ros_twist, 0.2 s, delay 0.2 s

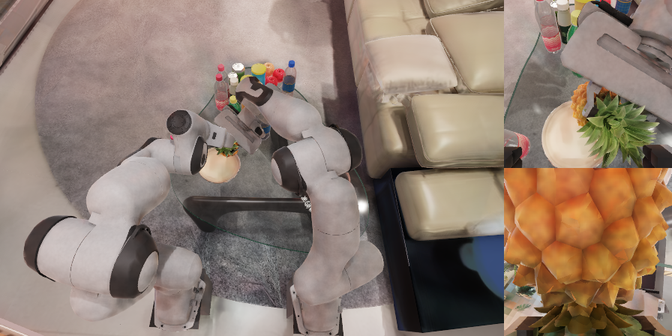R 484 105 222, -57 64 -52, -53 -76 -36, 54. L 446 155 317, 47 -13 -87, -26 -97 0, 78. Camera -181 -21 1175, 51 2 -86, 4 -100 0

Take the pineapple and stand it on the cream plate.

right_twist: {linear: {x: 0.013, y: 0.029, z: 0.006}, angular: {x: -0.03, y: 0.06, z: -0.06}}
right_gripper: {position: 0.013}
left_twist: {linear: {x: 0.004, y: 0.000, z: 0.000}, angular: {x: 0.00, y: 0.00, z: 0.00}}
left_gripper: {position: 0.078}
